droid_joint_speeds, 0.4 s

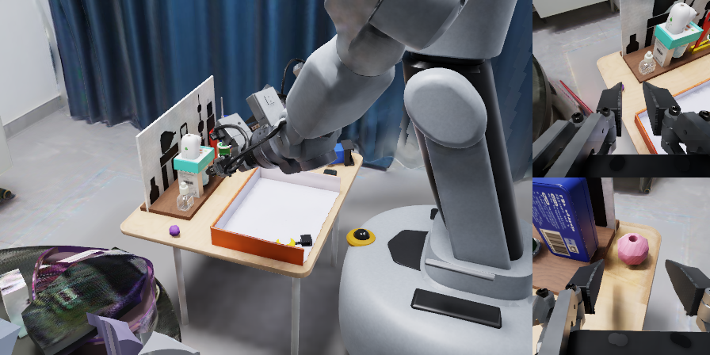R joints -57 63 4 56 27 9 -9, 548 -265 38, 83 24 -50, 27 -96 0, 61. L joints 40 -11 53 -112 -58 -16 -20, 385 270 214, 75 -34 -57, -41 -91 0, 22. Camera -54 1102 756, 32 -80 -51, -93 -36 -1

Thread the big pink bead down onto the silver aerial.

[0.19, 0.09, -0.05, -0.29, -0.04, 0.07, -0.10, 0.37, 0.00, 0.00, 0.00, 0.00, 0.00, 0.00, 0.00, 0.77]
